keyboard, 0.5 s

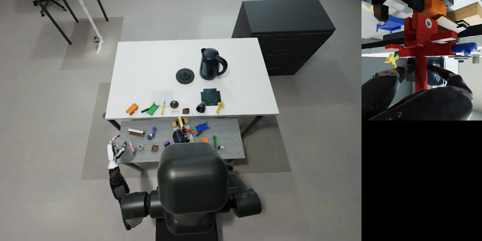R -1 1052 384, 48 38 79, -86 0 52, 16, tips 0 102 166, -2 142 180, -10 98 117, -31 99 119, -48 100 120. L -357 930 283, 69 -1 72, -66 -42 63, 44, tips -8 107 159, -6 174 167, 8 110 110, 33 113 109, 41 114 111. Camera 1092, -1 92 40, 100 2 0

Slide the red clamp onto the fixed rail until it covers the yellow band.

R> d1 r4 w7 k4 q4 l1 x16 L> z6
